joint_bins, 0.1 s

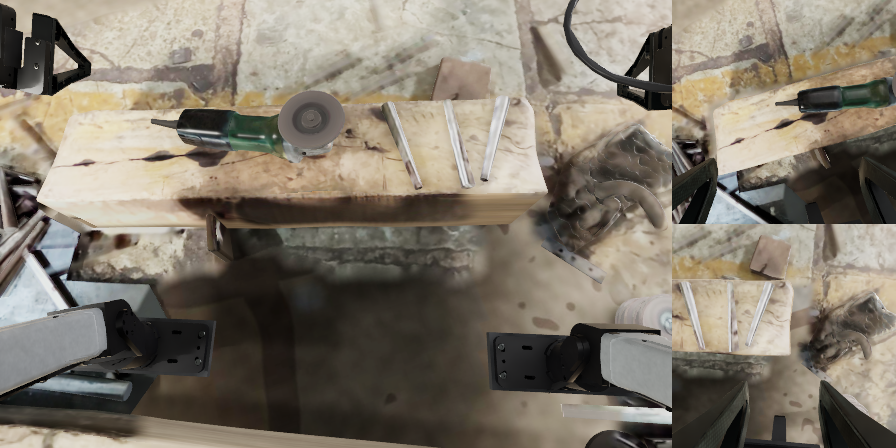R joints 1 78 91 -80 -2 -4, 283 -299 419, 39 3 -92, 10 -99 1, 50. L joints 13 78 92 -79 11 22, 289 341 431, 45 -10 -89, -21 -98 0, 98. Camera 14 9 787, 28 3 -96, 4 -100 -2

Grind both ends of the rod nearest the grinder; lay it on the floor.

137 132 125 131 131 134 129 128 129 125 131 133 137 255
